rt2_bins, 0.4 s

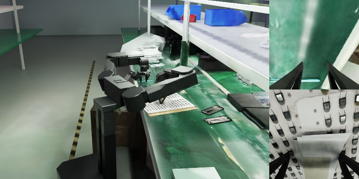R 432 12 23, -3 1 -100, 35 94 0, 93. L 530 418 33, 0 0 -100, -99 15 0, 45. Base. Camera -596 -1527 776, 44 83 -34, 88 -47 0

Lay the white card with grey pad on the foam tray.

0 127 125 138 130 129 129 16 128 128 128 128 128 128 141 128 128 129
